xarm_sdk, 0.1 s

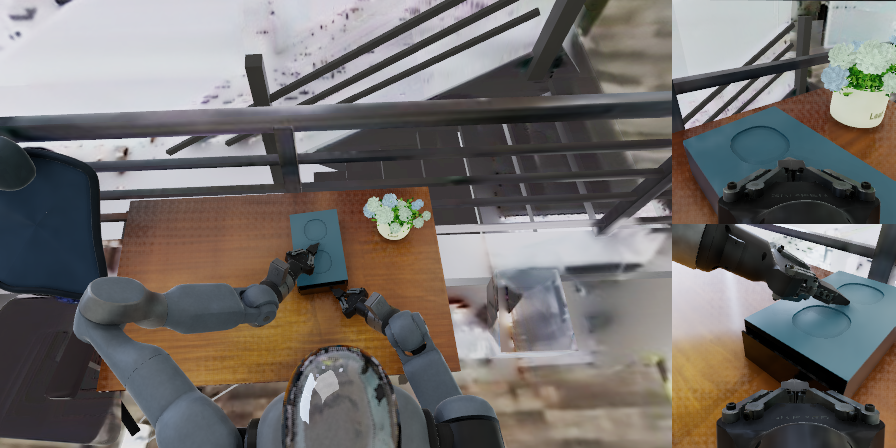R 414 1 28, 57 60 -56, 73 -68 1, 0. L 547 37 65, 73 -51 -46, -57 -82 1, 0. Camera -5 2 1275, 45 -2 -89, -5 -100 -1
right.set_servo_cartesian([413.7, 1.1, 28.2, 178.8, -55.9, 48.1])
right.set_gripper_position(0)
left.set_servo_cartesian([546.8, 37.2, 65.3, 179.0, -62.6, -33.5])
left.set_gripper_position(0)

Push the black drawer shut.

right.set_servo_cartesian([418.6, 3.3, 29.4, 179.3, -56.1, 48.0])
left.set_servo_cartesian([544.6, 38.9, 59.5, 179.0, -61.6, -33.4])
